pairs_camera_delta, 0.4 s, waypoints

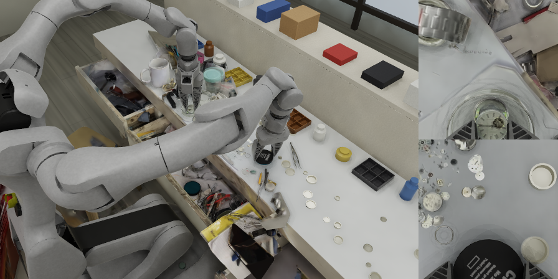R 191 53 1335, -6 56 82, 95 -21 21, 62. L -73 -131 1527, 1 66 75, -100 -3 3, 26. Camera 999, 0 -72 -70

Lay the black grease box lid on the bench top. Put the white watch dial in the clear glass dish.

R: position x=-3 y=+3 z=+6 rotation rx=+0.2 ry=-0.4 rz=-0.3 grip=-11 | L: position x=+0 y=+0 z=+1 rotation rx=+0.2 ry=+0.0 rz=-0.1 grip=-7
